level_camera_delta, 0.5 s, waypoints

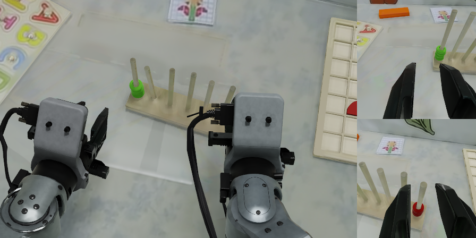R 87 602 243, 6 42 90, 100 -1 -6, 25. L -108 623 243, 27 42 87, 95 1 -30, 26. Camera 711, 0 94 35, 100 0 0

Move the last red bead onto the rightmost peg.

R499500472500501500499 L500500500500500500499
